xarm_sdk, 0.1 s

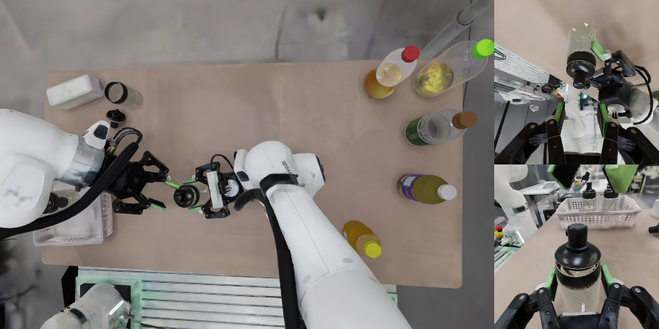R 379 51 73, -20 95 -24, 98 21 0, 62. L 390 66 190, -37 -56 -74, 83 -56 1, 48. Camera 449 -206 852, 1 14 -99, 0 -99 -14
right.set_servo_cartesian([379.0, 51.2, 72.7, 179.7, -76.1, 102.4])
right.set_gripper_position(647)
left.set_servo_cartesian([390.3, 65.6, 190.4, 179.1, 41.9, 55.4])
left.set_gripper_position(494)

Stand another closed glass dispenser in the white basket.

right.set_servo_cartesian([379.0, 51.3, 72.5, 179.6, -76.1, 102.4])
right.set_gripper_position(235)
left.set_servo_cartesian([387.3, 61.4, 186.6, 179.7, 32.6, 56.2])
left.set_gripper_position(495)
